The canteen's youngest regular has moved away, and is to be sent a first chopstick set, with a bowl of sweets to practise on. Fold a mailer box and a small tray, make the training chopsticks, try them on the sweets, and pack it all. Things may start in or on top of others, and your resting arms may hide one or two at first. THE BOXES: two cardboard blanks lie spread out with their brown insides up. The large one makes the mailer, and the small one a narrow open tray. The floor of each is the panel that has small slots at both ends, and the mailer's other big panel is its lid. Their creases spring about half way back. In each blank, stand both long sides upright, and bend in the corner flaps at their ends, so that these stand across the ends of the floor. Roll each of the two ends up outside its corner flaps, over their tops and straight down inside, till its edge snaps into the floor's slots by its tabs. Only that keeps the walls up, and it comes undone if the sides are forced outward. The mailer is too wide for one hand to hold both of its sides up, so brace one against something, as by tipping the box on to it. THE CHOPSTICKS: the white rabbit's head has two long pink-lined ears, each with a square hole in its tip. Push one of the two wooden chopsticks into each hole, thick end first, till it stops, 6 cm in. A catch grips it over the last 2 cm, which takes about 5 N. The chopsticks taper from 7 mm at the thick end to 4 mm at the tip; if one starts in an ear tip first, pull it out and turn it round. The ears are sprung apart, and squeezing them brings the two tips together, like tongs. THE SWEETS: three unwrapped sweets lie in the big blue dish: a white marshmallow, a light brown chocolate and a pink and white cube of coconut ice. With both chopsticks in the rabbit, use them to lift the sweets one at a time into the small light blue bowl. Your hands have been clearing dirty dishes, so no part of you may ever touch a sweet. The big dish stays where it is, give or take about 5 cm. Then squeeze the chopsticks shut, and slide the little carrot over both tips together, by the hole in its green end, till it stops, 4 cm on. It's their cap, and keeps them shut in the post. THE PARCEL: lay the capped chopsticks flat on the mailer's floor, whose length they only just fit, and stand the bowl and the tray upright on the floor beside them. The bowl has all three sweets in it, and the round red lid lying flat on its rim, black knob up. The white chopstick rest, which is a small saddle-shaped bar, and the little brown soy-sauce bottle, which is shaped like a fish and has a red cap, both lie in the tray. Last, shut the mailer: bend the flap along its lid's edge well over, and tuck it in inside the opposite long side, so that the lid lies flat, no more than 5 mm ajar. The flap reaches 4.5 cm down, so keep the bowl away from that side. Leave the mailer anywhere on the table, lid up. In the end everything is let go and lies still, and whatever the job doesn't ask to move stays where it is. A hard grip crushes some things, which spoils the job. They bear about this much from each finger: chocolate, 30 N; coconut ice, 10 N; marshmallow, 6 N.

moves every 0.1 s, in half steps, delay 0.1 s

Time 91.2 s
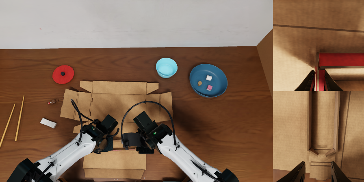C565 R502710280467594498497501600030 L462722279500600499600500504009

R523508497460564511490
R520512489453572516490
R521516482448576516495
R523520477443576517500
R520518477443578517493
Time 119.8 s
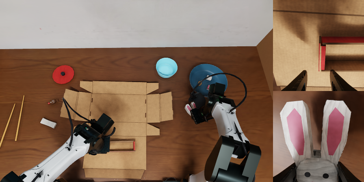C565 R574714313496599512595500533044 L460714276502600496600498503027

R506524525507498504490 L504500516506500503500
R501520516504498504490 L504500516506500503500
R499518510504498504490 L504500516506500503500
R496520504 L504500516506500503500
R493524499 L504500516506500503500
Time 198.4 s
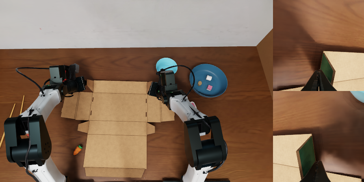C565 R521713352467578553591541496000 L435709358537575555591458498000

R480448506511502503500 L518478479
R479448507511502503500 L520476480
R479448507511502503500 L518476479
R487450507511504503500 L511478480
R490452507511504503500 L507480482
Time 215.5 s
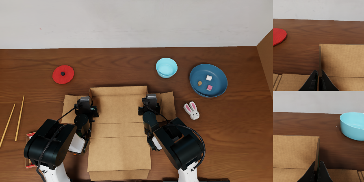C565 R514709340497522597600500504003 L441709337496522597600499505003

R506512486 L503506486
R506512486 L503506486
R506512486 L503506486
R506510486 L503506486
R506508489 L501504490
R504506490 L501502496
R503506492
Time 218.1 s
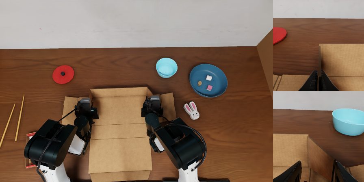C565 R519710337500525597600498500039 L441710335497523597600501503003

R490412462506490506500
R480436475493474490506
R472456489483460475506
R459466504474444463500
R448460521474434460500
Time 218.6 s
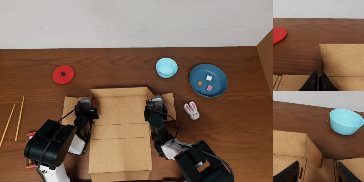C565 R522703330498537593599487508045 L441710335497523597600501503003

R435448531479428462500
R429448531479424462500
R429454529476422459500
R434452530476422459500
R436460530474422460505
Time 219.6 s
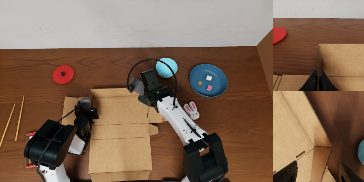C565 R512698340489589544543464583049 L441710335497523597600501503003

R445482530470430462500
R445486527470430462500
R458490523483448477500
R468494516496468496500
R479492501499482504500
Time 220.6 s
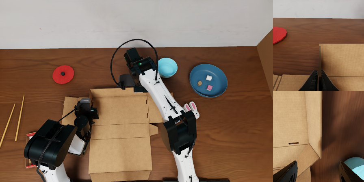C565 R506696346504597522498478597049 L441710335496523597600500504003

R479502490494494509500
R479500490494494509500
R479500490494494509500
R479500490494494509500
R479500490494494509500
R479500490494494509500
R479502493497494508500
R483502494496496507500
R487502496497496506500
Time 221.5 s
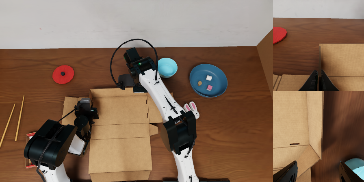C565 R505695346503598522497479598049 L441710335496523597600500504003

R492502497
R492502497
R492504497
R493502499
R493502496
R494502497
R493502496
R492502497
R492518503494498503500
R490534510489498503500
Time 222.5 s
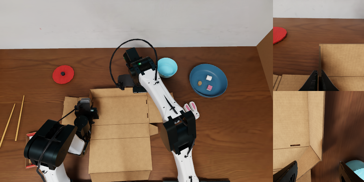C565 R504695346502598521496479598049 L441710335496523597600500504003

R492546514486498503500
R494552514486498503500
R496544510490498504500
R497536508493500504500
R503532506493502504500
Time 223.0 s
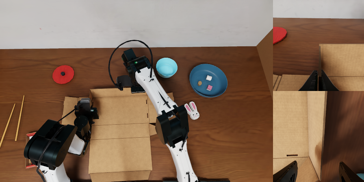C565 R502705348502599514494486599049 L441710335496523597600500504003

R503530508496502504500
R503528508
R503518506
R506522500494502503500
R508528497493502501500
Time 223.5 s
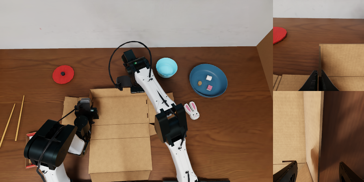C565 R501708349501599514494486599049 L441710335496523597600500504003

R507534499492502503500
R508532500493502501500
R508528500494502503500
R507520501
R508516497
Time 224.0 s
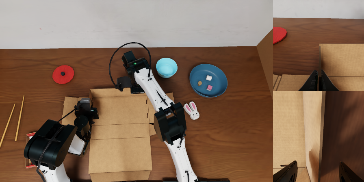C565 R501711350501599512494488599049 L441710335496523597600500504003

R508516494494502503500
R508516494494502503500
R508516494493502501500
R508518494493502501500
R508516494494502503500
R508514494
R508512494
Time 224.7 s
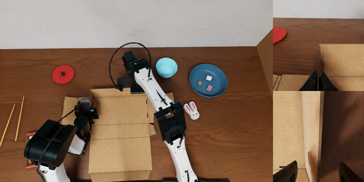C565 R501712350501599512494488599049 L441710335497523597600500504003

R508512494
R508510494
R510510496
R510512496
R508510494
R508510494
R508510494
R508510494
R508510494
R507508496
R504504499
hold
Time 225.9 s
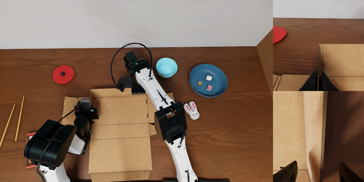C565 R502713349500599510495490599049 L441710335497523597600500504003

hold
hold
R500500497497500500488
R500500494494500500488
R500500492493500499481
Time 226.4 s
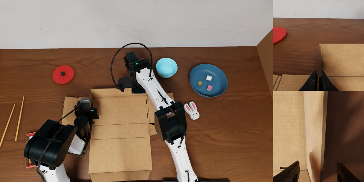C565 R502713349500600509495491599041 L441710335497523597600500504003

R499498496492500500487
R497498497492500500481 L496500499500500500517
R496498501493500501487 L492500500500500500517
R496498499493500501481 L487496499503500500532
R493500493493498501487 L486492500503500500521
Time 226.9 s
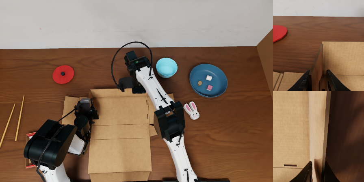C565 R503713347501600503495497600009 L440711335496525597600500504024

R492502497 L493494499503502500510
R490502501 L497492500
R492502503 L501492499
R492502503 L501492499
R492502503 L501492499
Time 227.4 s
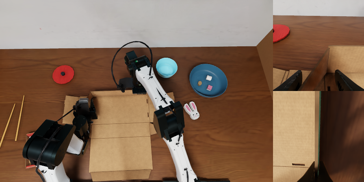C565 R504713346502600500495500600003 L439711335495525597600500505039

R492502503 L500492500
R492502503 L501492499
R492502503 L501490499
R492502503 L501492499
R490502501 L500490500
R492502503 L500490500
R492502503 L500490500
R492502503 L500490500
R492502503 L501490499
R492502503 L503490500
R492502500 L501490501
R492502500 L501490501
R494502500 L501490501
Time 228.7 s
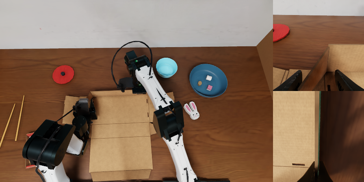C565 R503713346502600500495500600003 L439711335496525597600500504039

R496502501 L501490501
R496502501 L501490501
R496502501 L501490501
R494502500 L501490501
R494502500 L501490501
R497502500 L501492501
R497502500 L501492501
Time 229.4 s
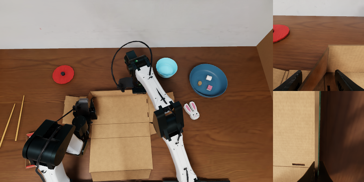C565 R503713346502600500495500600003 L439711335496525597600500504039

R497502500 L491468489
R497502500 L482444476
R497502500 L474418469506500500500
R497502500 L474408469510500499500
R497502500 L467422465503510500500
R497502500 L457436461497518503500
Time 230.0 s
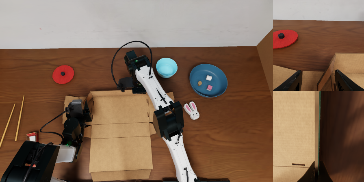C565 R503713346502600500495500600003 L434701329495526596600500505039

R497482514510502501497 L452446461494530503500
R499460530523502503497 L457452461493542504500
R499456533525502503497 L482466470494542506500
R504442527533502501497 L490456476497550506500
R510426521538502498497 L480446477497554506500
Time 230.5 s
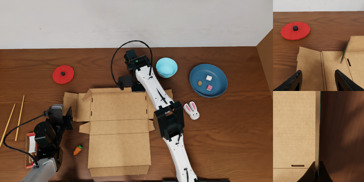C565 R502713350499600508495492600003 L419697318505540592600499495039

R513424516537504497497 L480436489504546507500
R513414510538504496497 L483426489510550510500
R511410511542504497497 L473434479504554510500
R510416507538502496497 L472436486509546511500
R513414504541504496497 L469434492514548517500
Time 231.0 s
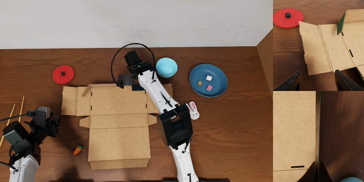C565 R502707355497596529496471596003 L410694311525551582597492475039

R511412506547504496497 L466446483509548514500
R514410503551506497497 L469454494513538516500
R516408499554506497497 L482456513524528521500
R518414493554508497497 L499466516523518517500
R520420486552508496497 L500474511514510508500
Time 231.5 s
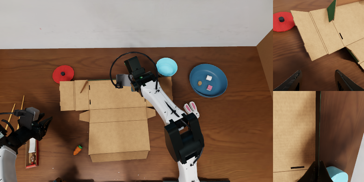C565 R500698358494582556496443582003 L405689307539553575590494457039

R523428469552508496497 L499478510510508504500
R524434453552510496497 L497478511508506503500
R525440438549510496497 L497478511508504503500
R527444431549512496497 L496478510507504501500
R528454426549512498497 L496480510507504501500
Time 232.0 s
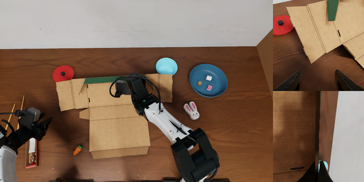C565 R500691352492557581496418557003 L405689307540552575589497455039

R529464425549512498497 L496478510507502501500
R531474424547514498497 L494480511507502501500
R532482422544514498497 L494480511506502500500
R532492422542514500497 L494480511506502500500
R532500422541514498497 L494480511507502501500
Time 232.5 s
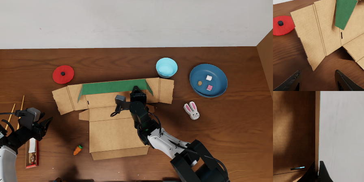C565 R500686339490523597499403523003 L405688307540552575589498454039

R531508429525514497497 L494480511507502501500
R530522439507514490497 L494480511506502500500
R531520449499514493497 L489508506511502497508
R531512455497516497497 L480532503517502494508
R528504460497514500497 L484554493516504490500
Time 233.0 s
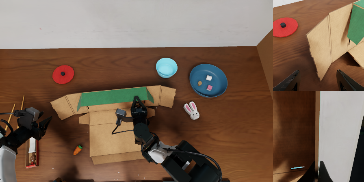C565 R501686327491507599499400507003 L403689308539550578589501455045

R525496469500512500497 L500546489510506487500
R524496479500510500497 L503532492513506490508
R524498484500508500497 L499524496514506494508
R523498486500508500497 L500528494511504491500
R523498486500508500497 L503526494510504493500
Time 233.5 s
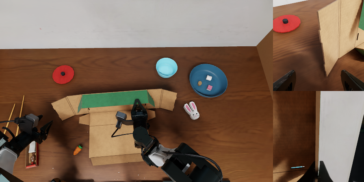C565 R501687324493507599499400507003 L400698306540543581589500455054

R523498486500508500497 L504520496510504493500
R521498487500508500497 L504516496508504491500
R521498487499508501497 L504516496507504493500
R521498487499508501497 L503514497507504493500
R521496487499508501497 L503514497508504494500
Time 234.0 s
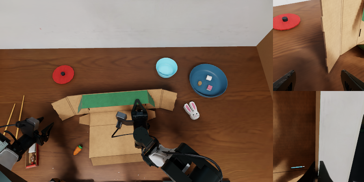C565 R502687324492507599499400507003 L399703305541539582589500455054

R521496487499508501497 L503512497507504496500
R521496487499508501497 L506506497504504496500
R521496487500508500497 L507502499504504496500
R521496487500508500497 L506500500504504496500
R521498487499508501497 L504500499504502496500
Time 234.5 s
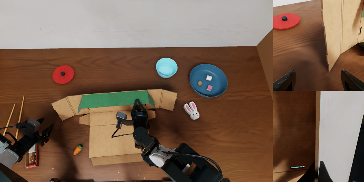C565 R502687324492507599499400507003 L399705305542538583589500454054

R521498487499508501497 L504500499
R521496487500508500497 L504498499
R521496487500508500497 L506498500
R521498487499508501497 L506498500
R521498487499508501497 L506498500
R521498487500508500497 L506498500
R521498487500508500497 L506498500
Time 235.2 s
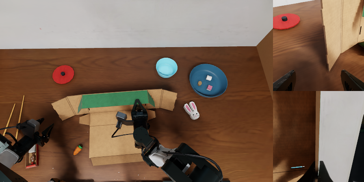C565 R502687324492507599499400507003 L399705305542537583589500454054

R521498487499508501497 L504498501
R521498487499508501497
R521496487499508501497
R521498487499508501497
R521498487500508500497
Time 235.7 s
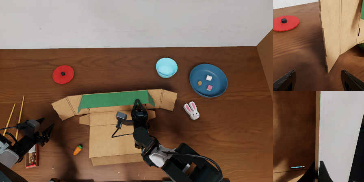C565 R502687324492507599499400507003 L399704305543535583589500454054

R521498487500508500497
R521498487499508501497
R521498487499508501497
R520498489499508501497
R520498489499508501497
R520496489499508501497
R521496487499508501497
R520496489499508501497
R520496489500508500497
R527496484500508500497
R534496480500508500497
R538494479499508501497
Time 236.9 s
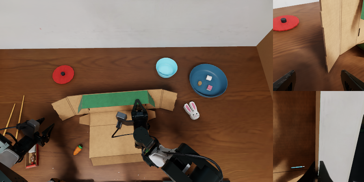C565 R502687324492507599499400507003 L400704305543535583589500454054

R534494483499508501497
R527494487500508500497
R518496493500508500497
R513496496500508500497
R510498499500508500497
R507498501500508500497
R508498500500508500497
R508498500500508500497
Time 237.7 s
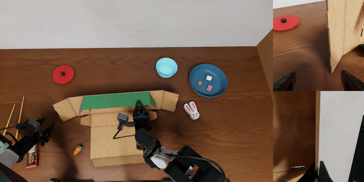C565 R503687323493507599499400507003 L400704305543535583589500454054

R510498499500508500497
R510498499500508500497
R508498497500508500497
R508496497500508500497
R508496497500508500497
R508496497500508500497
R508496497500508500497
R510496499500508500497
R508496500500506500497
R508496500
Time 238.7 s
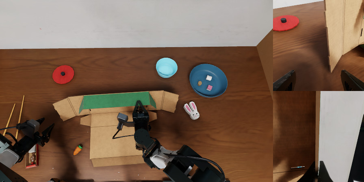C565 R503687323494507600499400507003 L400704305543535583589500454054

R508496500
R508496500
R508496500
R508496500
R508496500
R508496500
R507496499
R506496500
R504496499
R504496499
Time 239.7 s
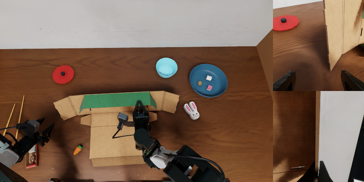C565 R504687323495507600499400507003 L400704305543535583589500454054

R504496499
R503496500
R503496500
R503496500
R501494521
R500492542
R496492558
R493494566
R487496564501494504497
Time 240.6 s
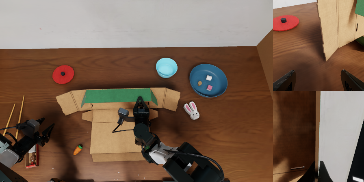C565 R505686329498508600498400508003 L400704305543535583589500454054

R486496562501492504497
R487498527501492504497
R489500492501492504497
R489502466501492504497
R494502452501494504497
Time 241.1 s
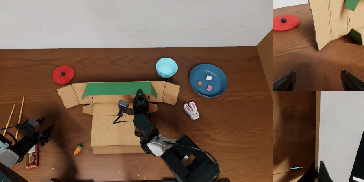C565 R505686335499508600498400508003 L400704305543535583589500454054

R494502443500494503497
R496502448500494503497
R497502458500494503497
R498504470501494501497
R496504473500494500497
